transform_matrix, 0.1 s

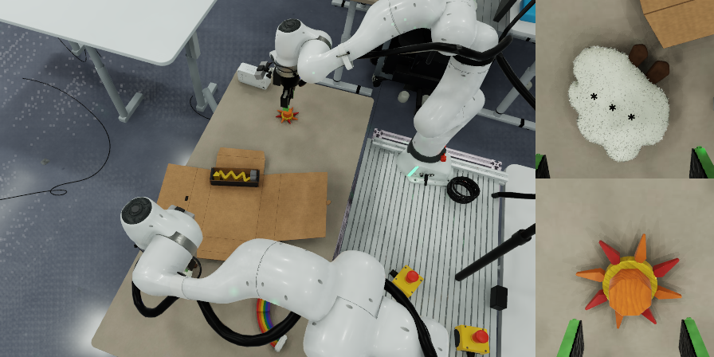R 549 -384 81, 0 0 -100, 3 -100 0, 64. L 678 334 99, 0 0 -100, -100 3 0, 89. Camera 305 570 1169, 16 -48 -86, -95 -32 0
right matrix: 1.000 0.025 -0.004 0.549 0.025 -1.000 -0.002 -0.384 -0.004 0.002 -1.000 0.081; gripper: 0.064
left matrix: -0.030 -1.000 -0.004 0.678 -1.000 0.030 -0.004 0.334 0.004 0.004 -1.000 0.099; gripper: 0.089

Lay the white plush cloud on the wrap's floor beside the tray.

right matrix: 1.000 0.026 -0.004 0.549 0.026 -1.000 0.000 -0.384 -0.004 0.000 -1.000 0.081; gripper: 0.065
left matrix: -0.090 -0.996 -0.003 0.677 -0.996 0.090 -0.003 0.354 0.004 0.003 -1.000 0.067
